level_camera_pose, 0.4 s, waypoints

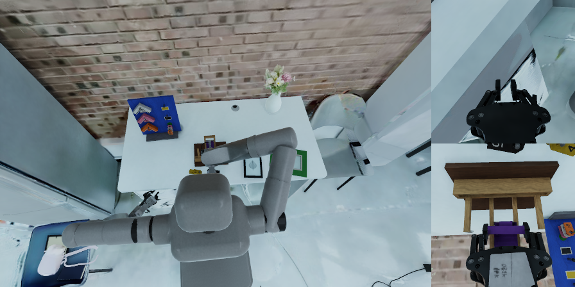R -43 1100 548, -5 85 53, -100 -1 -8, 60. L -381 1318 375, 39 42 82, 69 46 -57, 18. Camera 1220, -1 88 47, 100 1 0
R489775387495585553400499492060 L405830344539542582569546443018

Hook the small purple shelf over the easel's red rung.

R490778386496584553400500491019 L405830344539542582569546443020
